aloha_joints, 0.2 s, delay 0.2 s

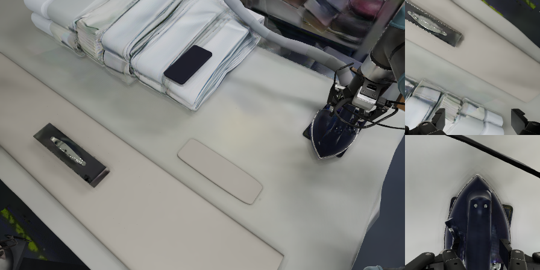R joints 87 -84 122 -127 -90 28, 456 -406 92, 0 0 -100, 50 87 0, 56. L joints 72 -126 112 -104 -81 -15, 380 582 430, 49 1 -87, -1 100 1, 88. Camera 20 -53 686, 51 7 -85, 7 -100 -4
[1.260, -2.196, 1.950, -1.816, -1.415, -0.269, 1.00, 1.525, -1.473, 2.126, -2.219, -1.570, 0.482, 0.64]

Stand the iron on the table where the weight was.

[1.260, -2.196, 1.950, -1.816, -1.415, -0.269, 1.00, 1.525, -1.502, 2.107, -2.171, -1.571, 0.482, 0.18]
